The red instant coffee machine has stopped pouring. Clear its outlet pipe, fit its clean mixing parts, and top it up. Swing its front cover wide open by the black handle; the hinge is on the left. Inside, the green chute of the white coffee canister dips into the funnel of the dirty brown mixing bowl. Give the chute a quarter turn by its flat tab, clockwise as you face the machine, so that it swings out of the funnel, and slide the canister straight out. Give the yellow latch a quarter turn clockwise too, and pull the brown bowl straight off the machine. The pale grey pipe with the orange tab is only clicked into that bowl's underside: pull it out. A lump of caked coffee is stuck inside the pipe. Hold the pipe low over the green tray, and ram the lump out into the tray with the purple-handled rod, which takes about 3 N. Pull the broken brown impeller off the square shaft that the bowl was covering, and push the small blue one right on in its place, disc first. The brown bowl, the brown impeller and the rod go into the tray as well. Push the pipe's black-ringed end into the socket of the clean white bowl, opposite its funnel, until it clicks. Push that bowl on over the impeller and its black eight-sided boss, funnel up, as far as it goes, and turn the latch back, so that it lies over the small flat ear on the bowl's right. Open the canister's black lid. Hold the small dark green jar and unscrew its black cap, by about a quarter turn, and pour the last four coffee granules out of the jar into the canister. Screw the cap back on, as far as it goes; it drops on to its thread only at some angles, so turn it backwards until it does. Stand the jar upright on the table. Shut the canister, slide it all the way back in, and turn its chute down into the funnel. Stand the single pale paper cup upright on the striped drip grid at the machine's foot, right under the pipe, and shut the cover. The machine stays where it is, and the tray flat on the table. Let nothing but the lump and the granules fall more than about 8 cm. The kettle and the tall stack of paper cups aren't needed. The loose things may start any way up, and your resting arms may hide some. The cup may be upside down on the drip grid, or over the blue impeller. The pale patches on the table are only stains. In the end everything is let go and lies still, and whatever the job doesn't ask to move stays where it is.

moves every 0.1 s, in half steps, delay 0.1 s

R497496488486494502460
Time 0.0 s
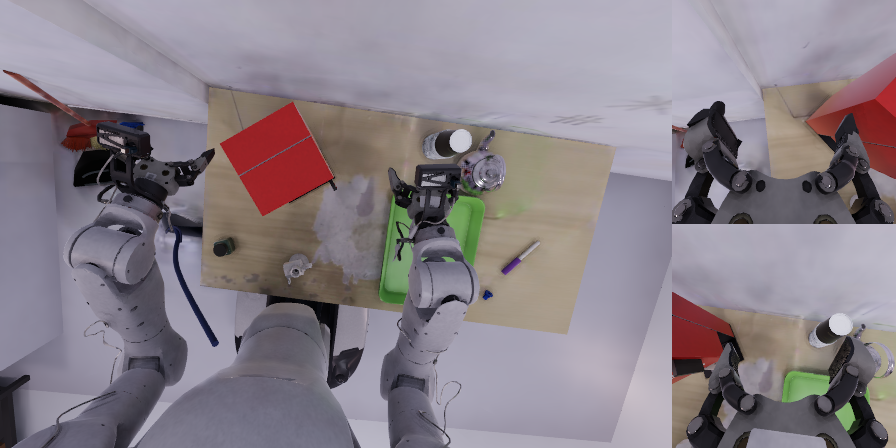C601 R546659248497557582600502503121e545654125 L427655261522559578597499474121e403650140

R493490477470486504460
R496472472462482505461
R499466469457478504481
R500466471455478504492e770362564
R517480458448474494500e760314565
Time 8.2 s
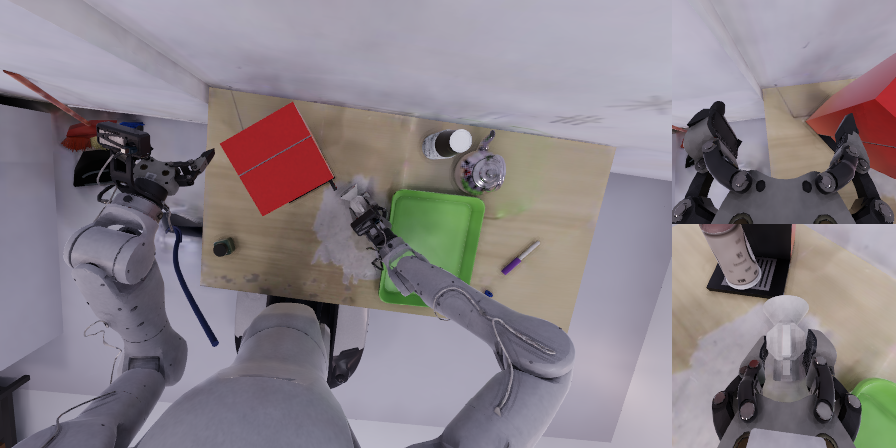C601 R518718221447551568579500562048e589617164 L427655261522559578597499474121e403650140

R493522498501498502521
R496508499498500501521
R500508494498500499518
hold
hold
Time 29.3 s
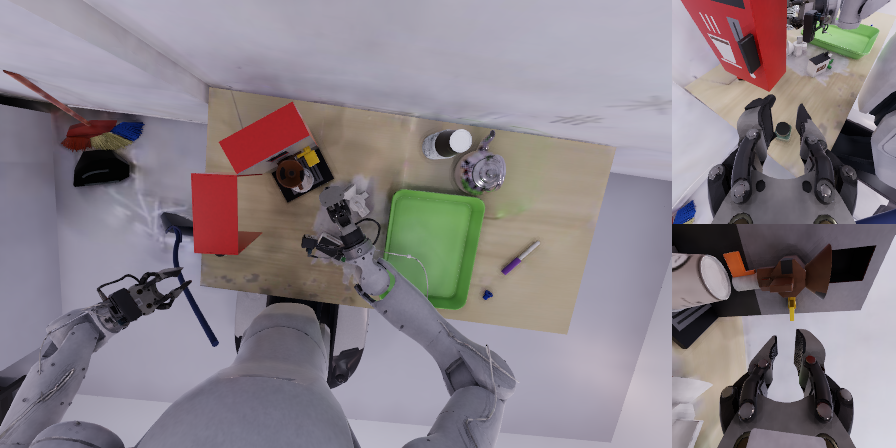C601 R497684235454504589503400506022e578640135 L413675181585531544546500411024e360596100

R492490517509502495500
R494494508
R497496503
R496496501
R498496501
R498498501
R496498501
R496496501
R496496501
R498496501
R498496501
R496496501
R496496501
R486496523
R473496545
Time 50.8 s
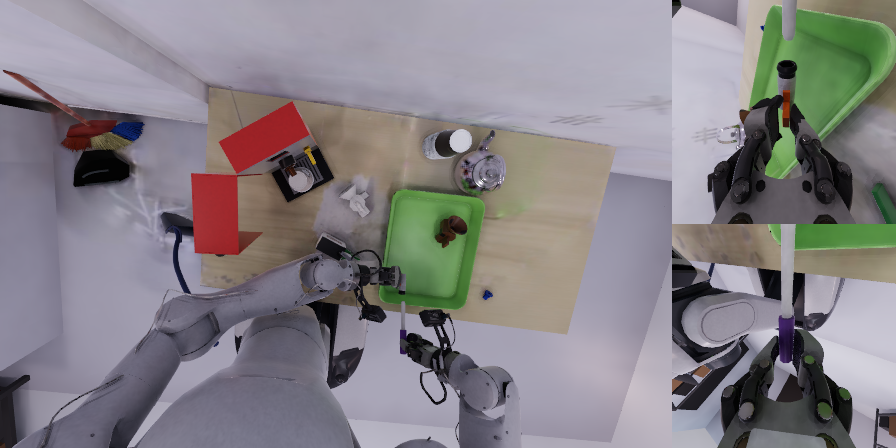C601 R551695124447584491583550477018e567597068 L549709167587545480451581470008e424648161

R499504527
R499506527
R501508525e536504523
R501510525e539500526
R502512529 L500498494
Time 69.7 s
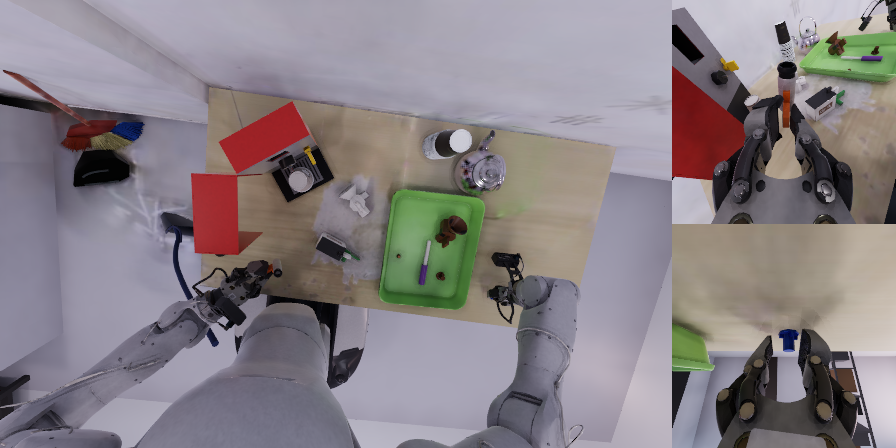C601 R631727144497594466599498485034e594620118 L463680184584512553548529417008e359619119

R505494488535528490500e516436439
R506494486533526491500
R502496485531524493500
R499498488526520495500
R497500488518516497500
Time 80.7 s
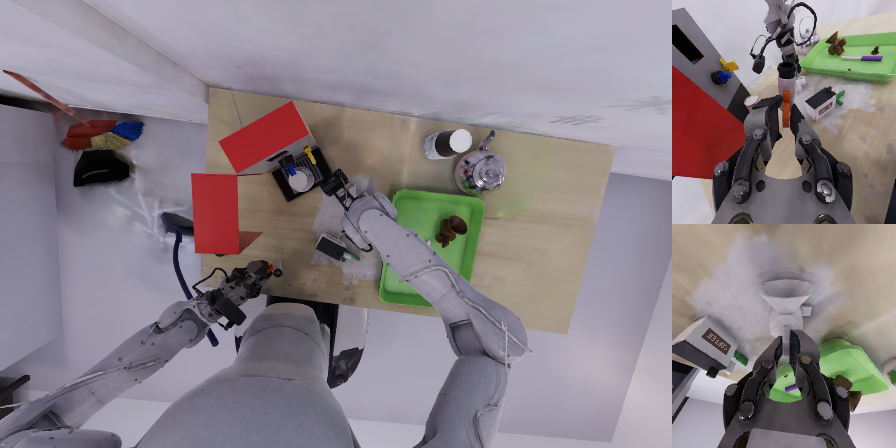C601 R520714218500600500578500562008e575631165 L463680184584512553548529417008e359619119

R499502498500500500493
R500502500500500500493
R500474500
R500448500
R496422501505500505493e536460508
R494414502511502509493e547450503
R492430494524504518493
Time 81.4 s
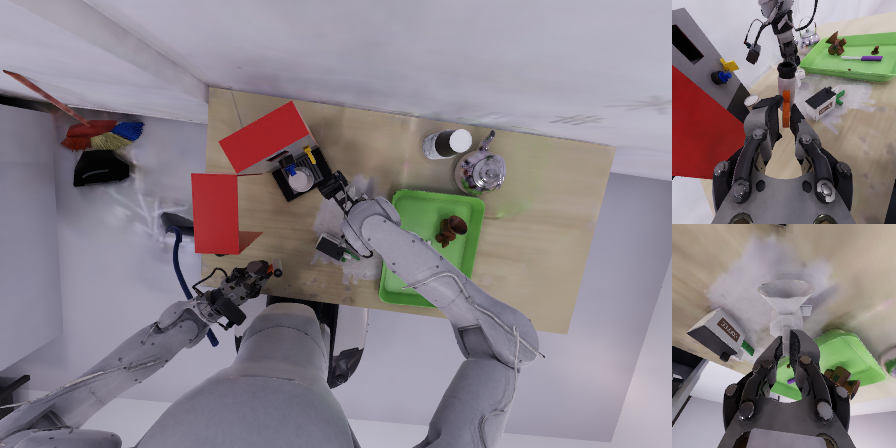C601 R519704217498600501579501562008e579628164 L463680184584512553548529417008e359619119

R484452486534508526493
R482466468536510531493
R479468462537510533493
R483470461537510533493
R480470460537510533493
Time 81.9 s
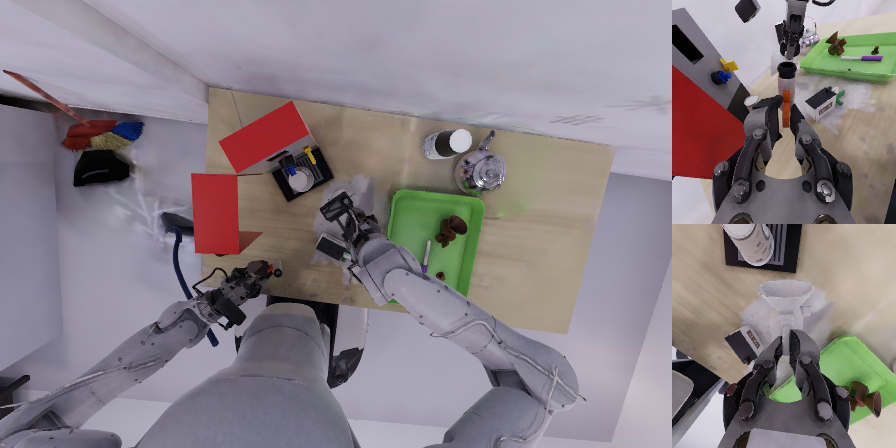C601 R512691214473590534583504556008e593621149 L463680184584512553548529417008e359619119

R482472459536512531493
R482472459536510531493
R480474458537510533493
R479478456535510534493
R477478455534510532493 L519516509493498496493
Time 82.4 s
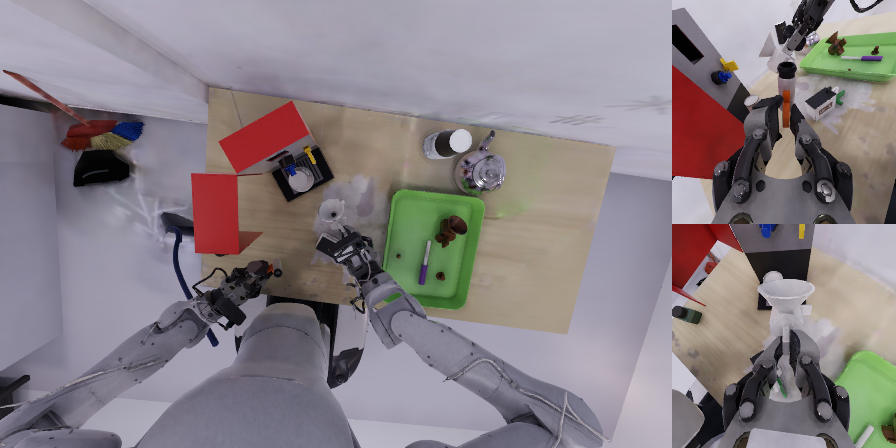C601 R506681208454559566586510551008e599615131 L463680184584512553548529417008e360620120

R478478459534510532493 L538530516484498494493
R476480461532508532493 L567550529472498489493
R475482463530508531493 L586564538463498486493
R480488473523506523493 L589564543465498485493
R484492480515504516493 L582558539467498487493
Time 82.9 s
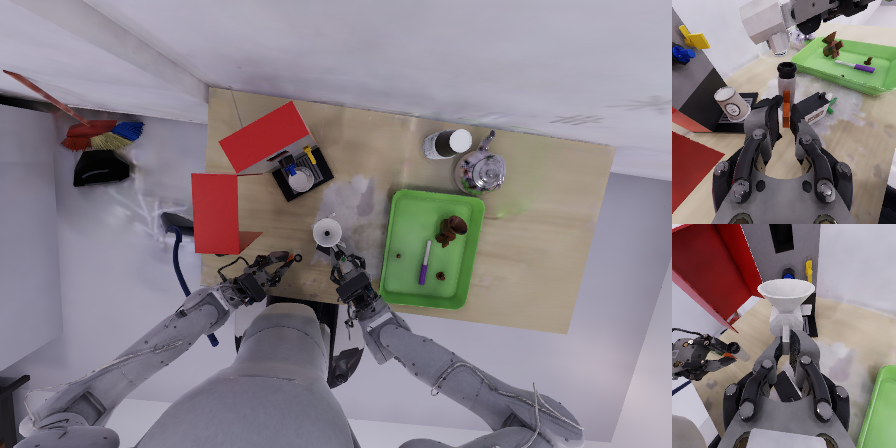C601 R500674200449521583586519548008e597618123 L477691189585517551550506414008e371631121

R491496492509502508493 L566544533474498491493
R495500497 L553530526479498493493
R498500501 L532502518488500495493
L516480512
L506480507
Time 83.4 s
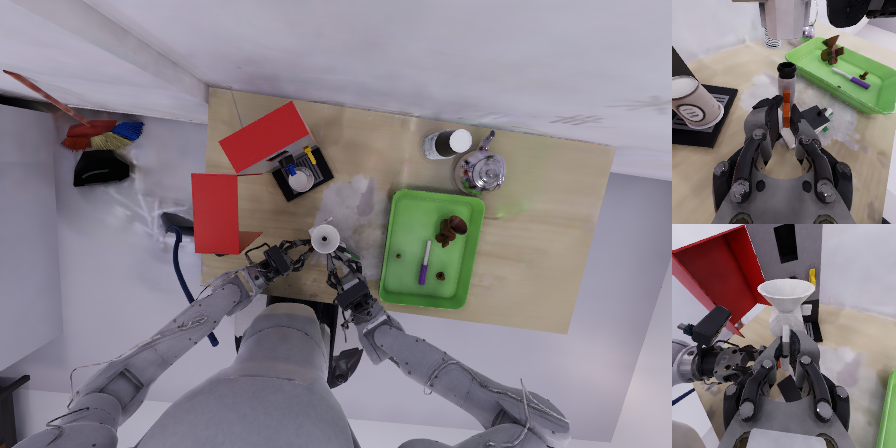C601 R499673198449514585585521548008e595622122 L490698195585521548551487415008e383641125

L501492504
hold
hold
L502492506
L503482512501500498493
L504470513
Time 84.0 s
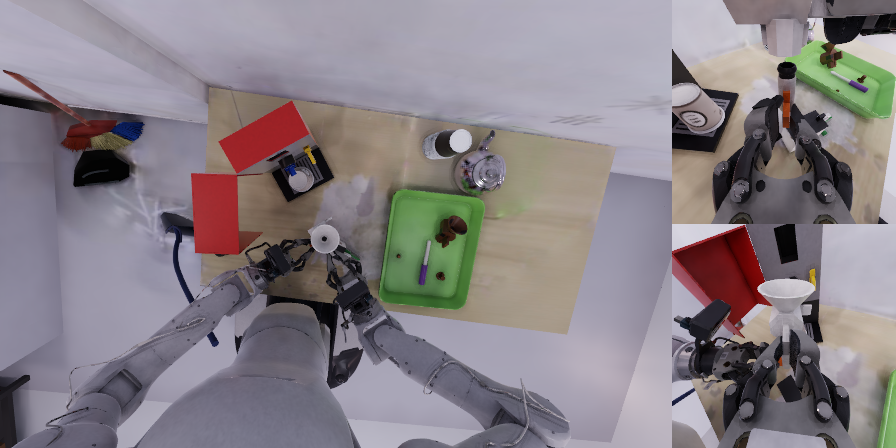C601 R499673198449514585585521548008e594622122 L491696196586520548551486415008e382641125

L503470512
L502472508
L504472505
L504474507
L504476507
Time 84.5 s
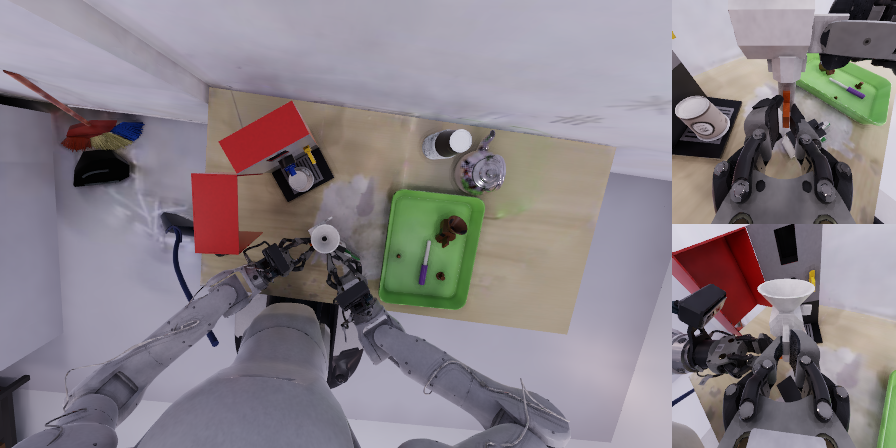C601 R499673198449513585585520548008e594622122 L491690198586520548550487415008e381640125

L503486503
L501498502
hold
hold
hold
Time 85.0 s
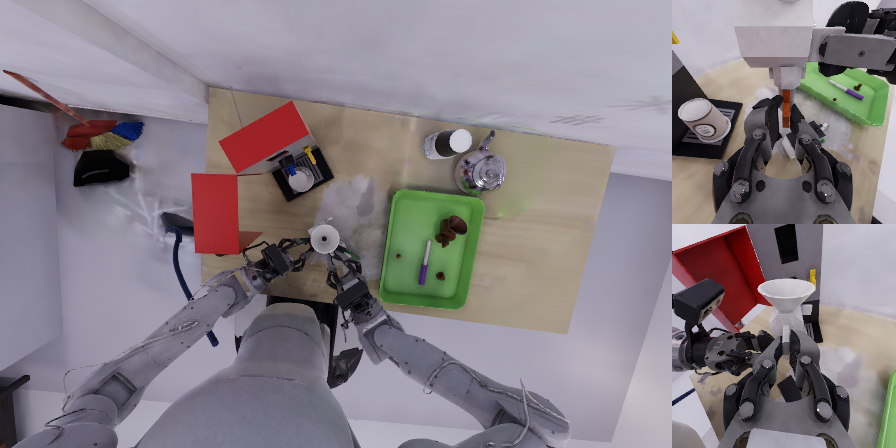C601 R499673198449514585585521548008e594622122 L491689199586519548550486415008e381640125

hold
L502500501500500500517
L502500499500500500517
L500498500500500500514
hold
hold
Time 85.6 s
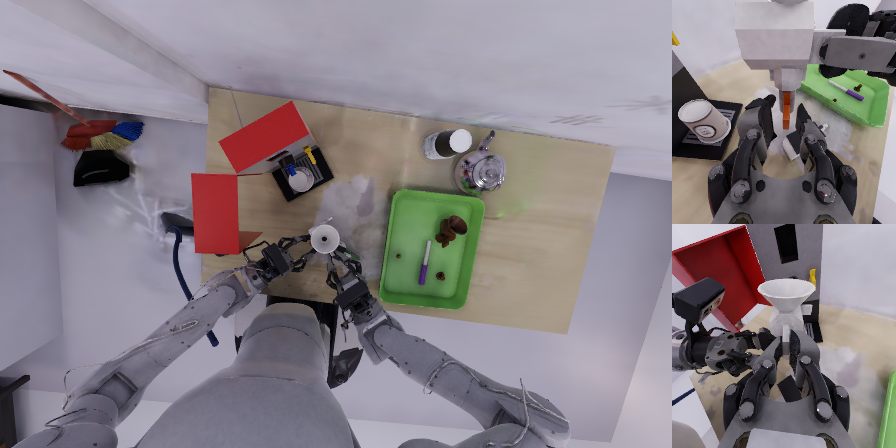C601 R499673198449514585585521548008e594622122 L491689199586519548550487415024e381640125

hold
hold
L480496487
L457492475
R490510522505502496493 L433488463510500505500
R480522545513504494492 L424482459519500509500
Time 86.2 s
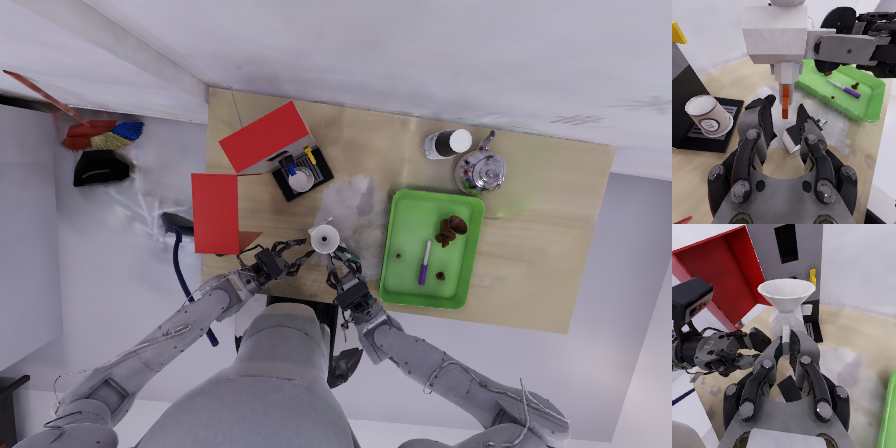C601 R498674198449514585585520548008e593623123 L486687196586519548551488415024e376636123

R466534578522504490493 L423480456529500513500
R456542600527506486493 L425478457538502516500
R454536603526506488493 L437482460538502516500
R456528592521504492492 L444484466531502514500
R466512570513502494493 L461488474522502510500
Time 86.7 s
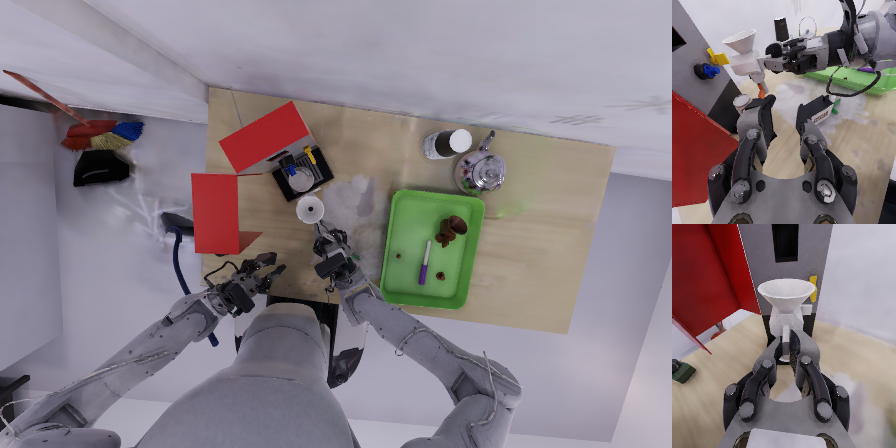C601 R490683217453504588588503547008e580638129 L468681187584514553550520416024e364624119

R473500551506502498493e464524519 L472492483515502508500
R485494527e481512506 L487496491507500504500
R497496511 L495498495
hold
hold
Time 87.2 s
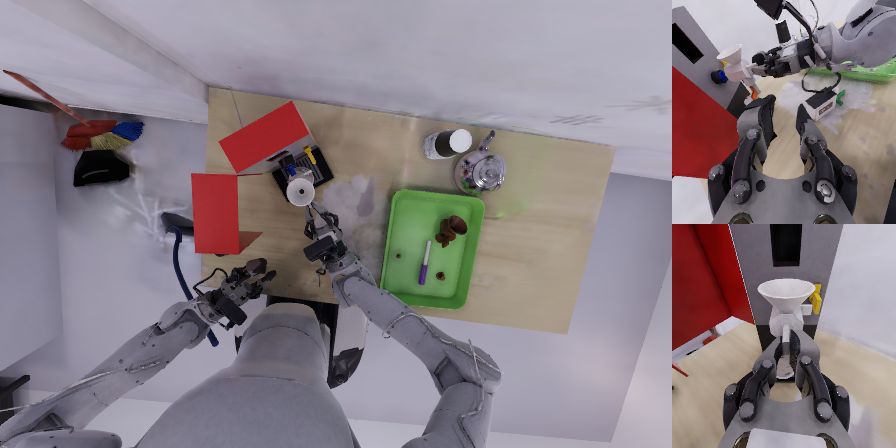C601 R486684226454501589589500546008e573644134 L463680184583513554549529418024e360619118

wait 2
R493500510
R486500523
R482496532
R481494537
R484496532
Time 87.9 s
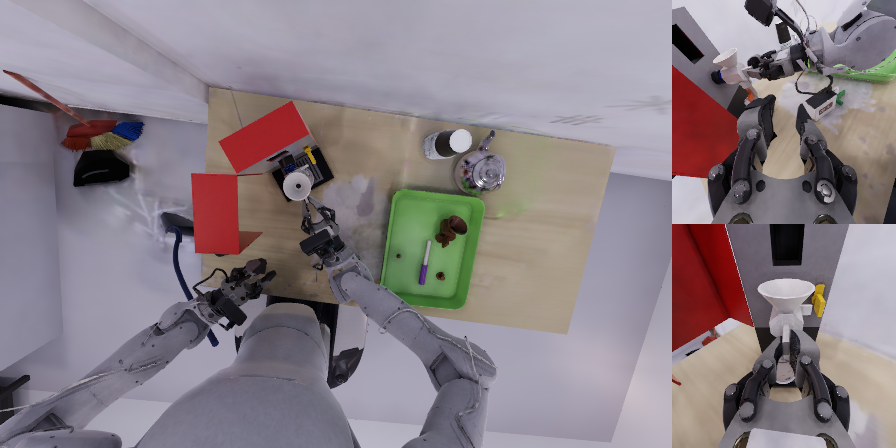C601 R484685229454501589589500546008e571645136 L463680184583513554549530418024e360619118

R489496526
R494496514
R498496507
hold
hold
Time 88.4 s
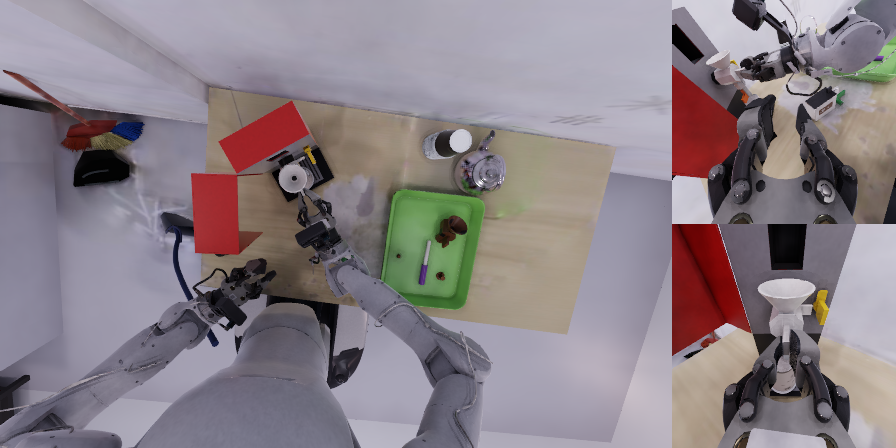C601 R482684233454501589589500546008e569646138 L463680184583513554549530418024e360619118

R495498510
R490500517
R489498520
R489498520
R493498512
R497498505
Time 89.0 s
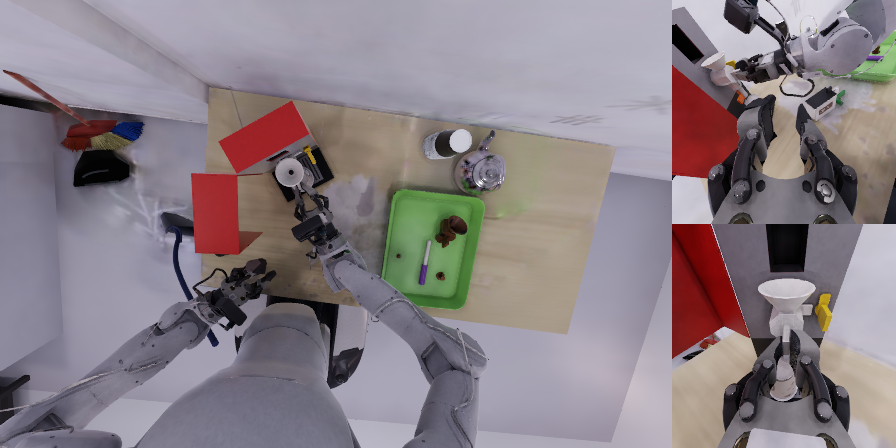C601 R480684237454501589589500546008e567647140 L463680184583513554549530418024e360619118

hold
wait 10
R499498502500498500514
R499498502500498500514
R501498502500500500512
hold
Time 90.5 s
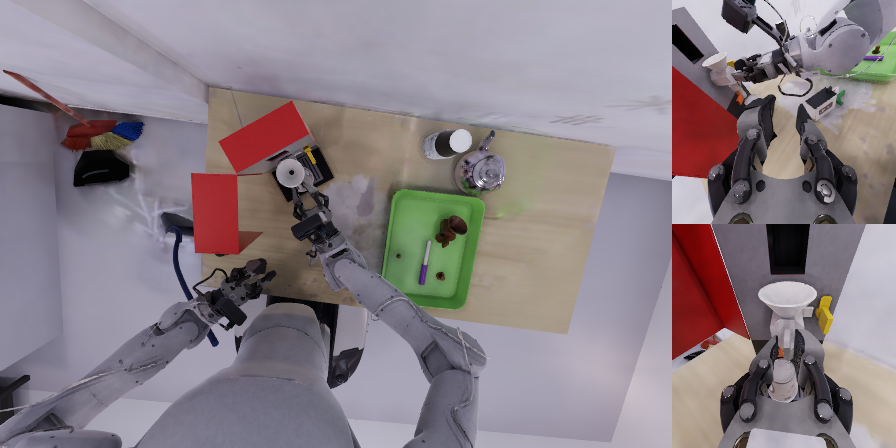C601 R479684237453500588588500547020e567647141 L463680184583513554549530418024e360619118

hold
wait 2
R513502480
R524502460
R543500467
R556498486
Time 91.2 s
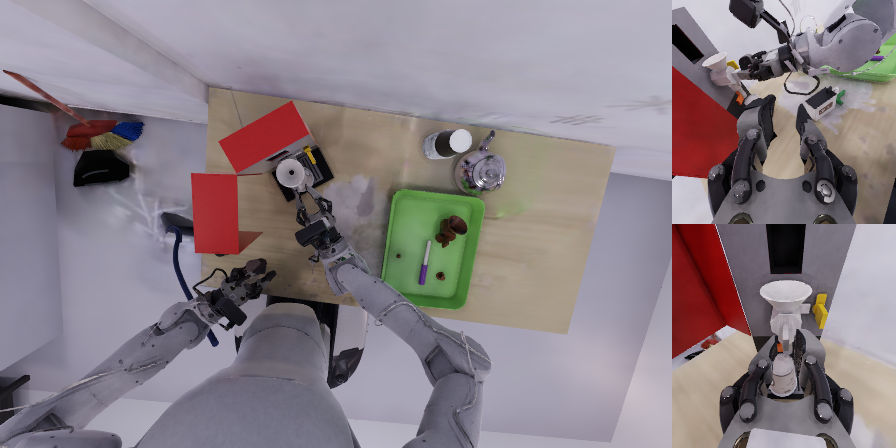C601 R482683233453500588588500547022e570645139 L463680184583513554549530418024e360619118

R565494517
R565492538
R531490558
R501494568
R476496563e463520529
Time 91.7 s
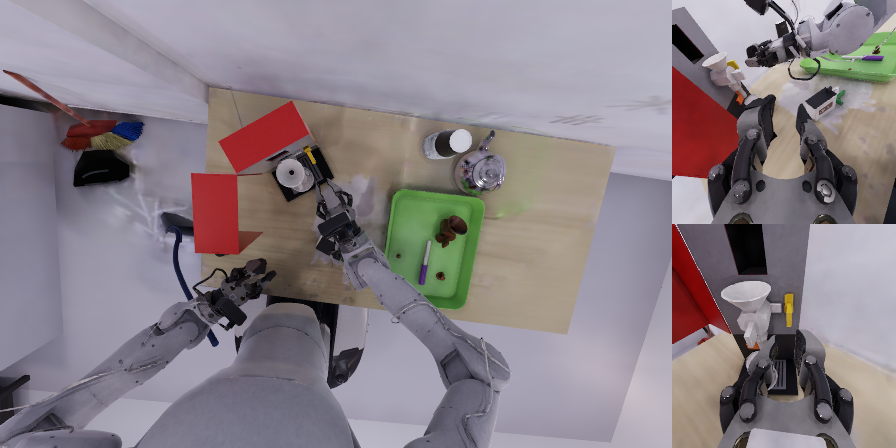C601 R493682240453501588588500547022e575642139 L463680184583513554549530418024e360619118

R473496558e460520528
R476496546
R481496537
R489498520500500500478
R496498507500500500478
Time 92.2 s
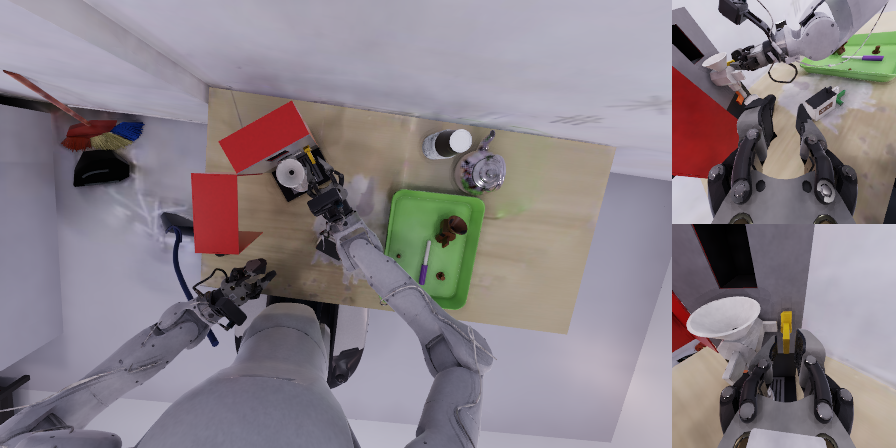C601 R488682251453501588589500547016e568645145 L463680184583513554549530418024e360619118

R499498502500500500489
R498500501500500500492
R498500501500500500492
R498500501500500500492
R498498501508500485492
R498498501516500470492
R498500501522498460492
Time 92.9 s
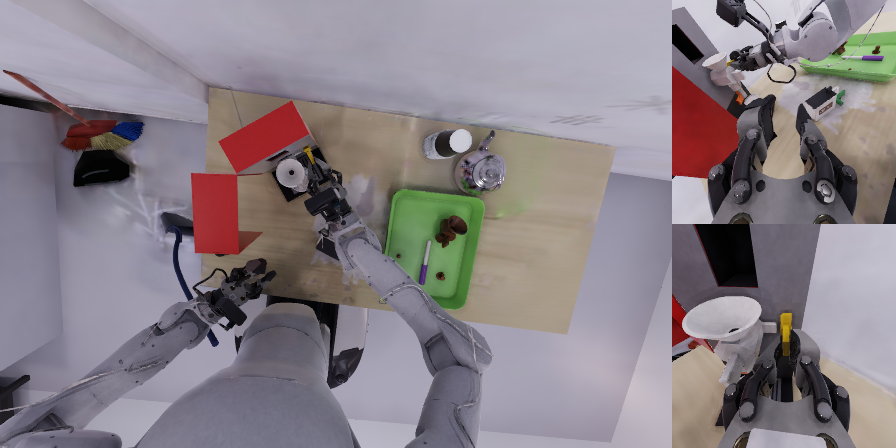C601 R488682252454501589589492546009e568645146 L463680184583513554549530418024e360619118

R498500501524498454492
R499498502526498451492
R499498502524498454492
R499498502524498454492
R501498502526498451492
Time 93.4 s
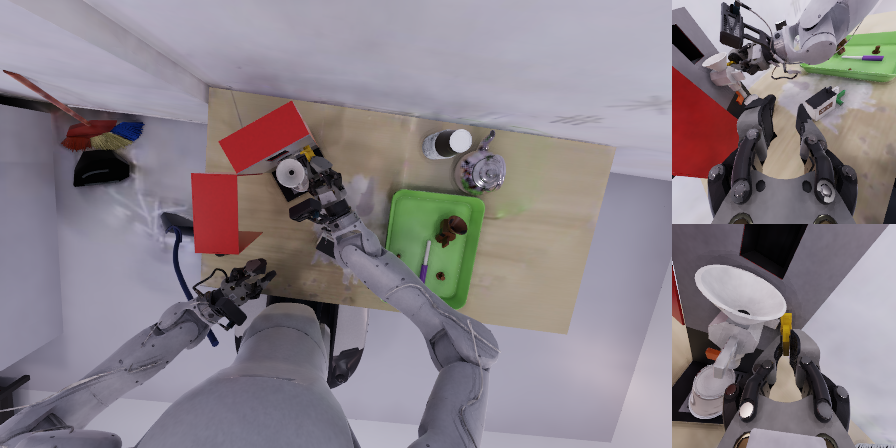C601 R488682252454501589576448540009e570642151 L463680184583513554549530418024e360619118

R501498502526498451492
R501498502526498451492e503494512
R501498502526498453492e500496506
R501498502526500453492
R501498502526500453492
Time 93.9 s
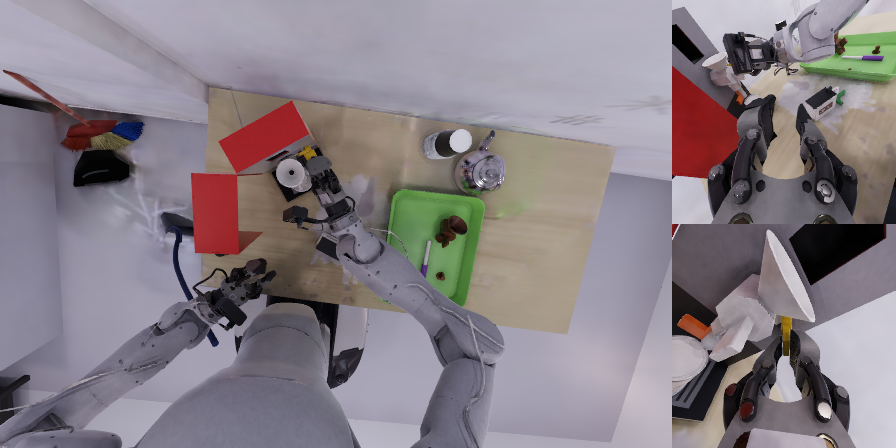C601 R488682252454501589544414524009e571640155 L463680184583513554549530418024e360619118

R501498502526500453492
R501498502524498454492
R501496502525498455492
R501496502519500465492
R501496502516500475492
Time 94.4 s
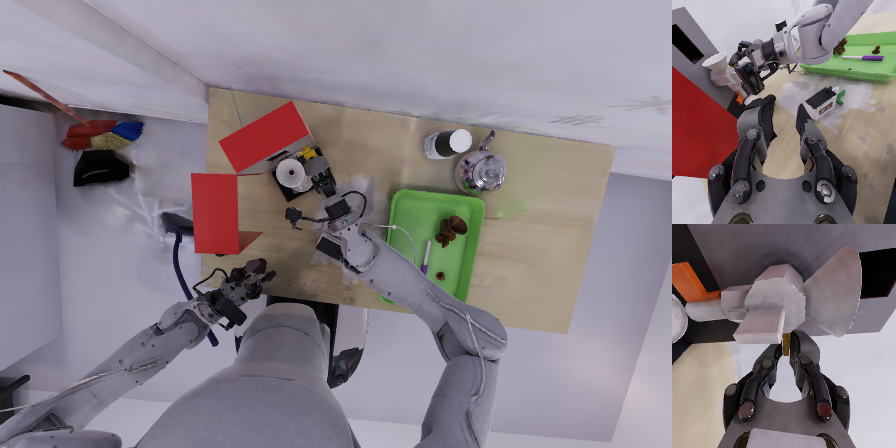C601 R488682252454501589505400504009e572638158 L463680184583513554549530418024e360619118

R501496502509500487514
R501496502503500495512
R501496502502500499509
hold
hold
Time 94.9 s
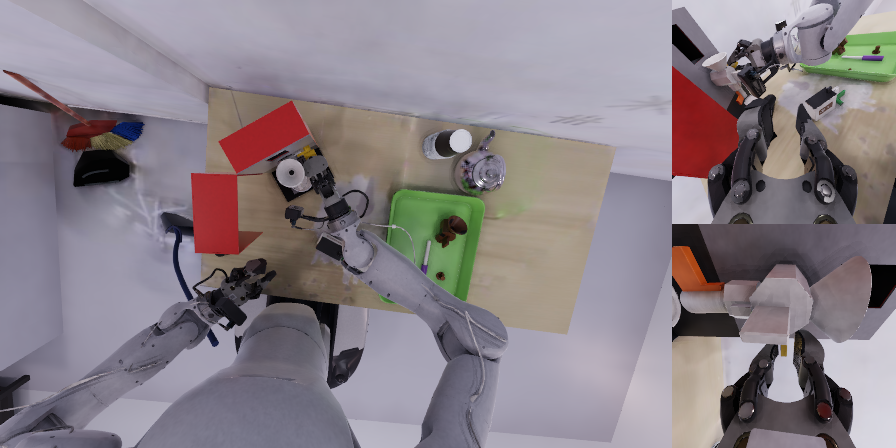C601 R488682252454500589497400499019e572638159 L463680184583513554549530418024e360619118

hold
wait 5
R514500475
R526500453
R540506422494500500500
R548508405490500501500
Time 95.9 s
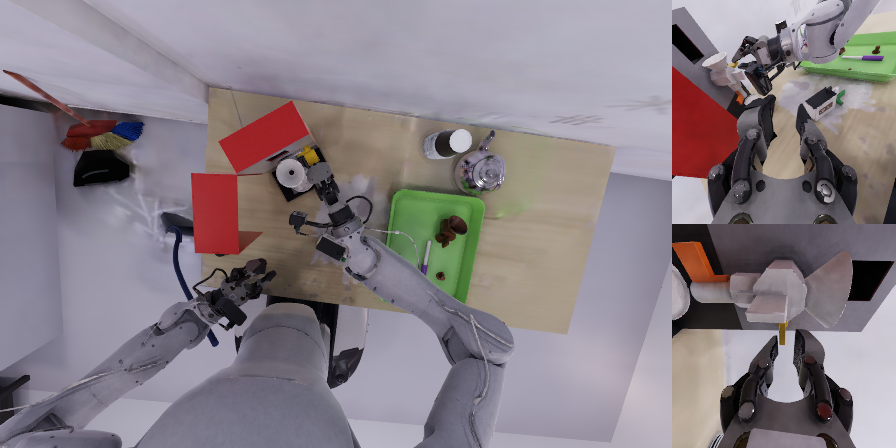C601 R492681244454500589498400499020e577636154 L463680184583513554549530418024e360618118

R541516409475504507500
R531524420460508513500
R521520427452510516500 L483510499497508511532
R521522429449510517500 L467520495494514523532
R519520430449510517500 L445532495492522536521
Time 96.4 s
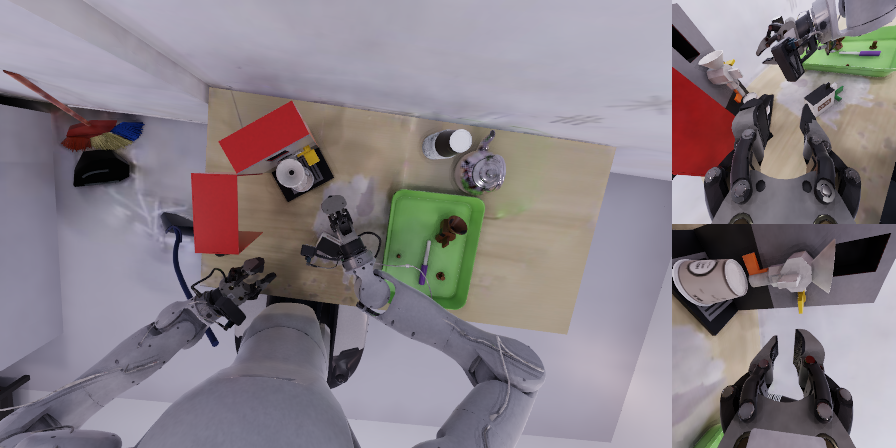C601 R499686226458522588508404528020e587630145 L461681183584518551544531416043e358616120

R519520430451510516500 L435538492487526541500
R520518432451512516500 L429538498488528545500
R520518432449512517500 L430536497488530547500
R520518432451510516500e526466468 L430536501488530547500
R521518434451510516500e524466468 L431534505488528545500
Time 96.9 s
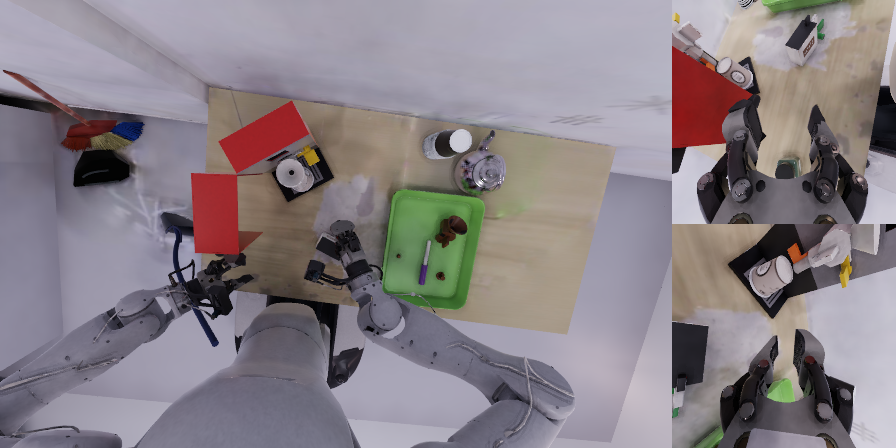C601 R504692209461555574525429566020e595621139 L444692181579555526510531405056e347602134

R520520432449512517500 L431534512488528545500
R519516434451512516500 L432534517490528546500
R521516434451510516500 L432534526492528546500
R521518436451510516500 L435534527490526545500
R523516443456510515500 L440532530491524540500
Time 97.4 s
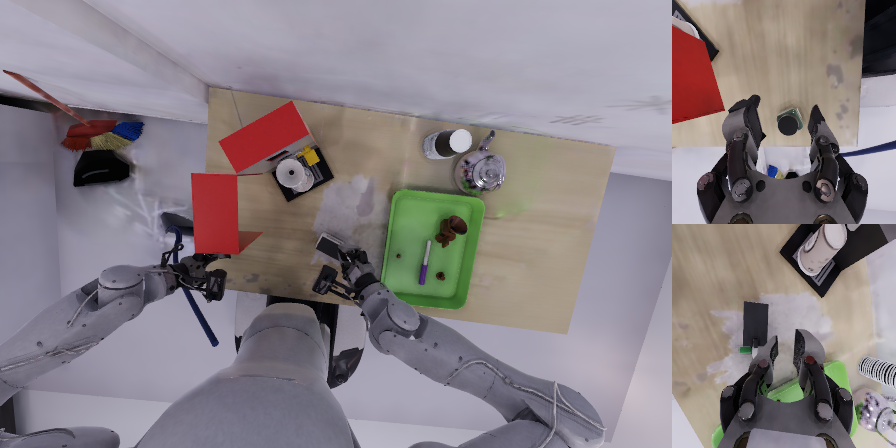C601 R508698189455578543542476587020e600612133 L424703182548587496471512405056e345599144

R521514448460510513500 L448528529492522536500
R516510462471508508500 L463522523495514526500
R512508476481506506500 L478516519499510517500e508516529
R505504488490502503500 L490508507498506509500e501500525
R506500498 L493502504
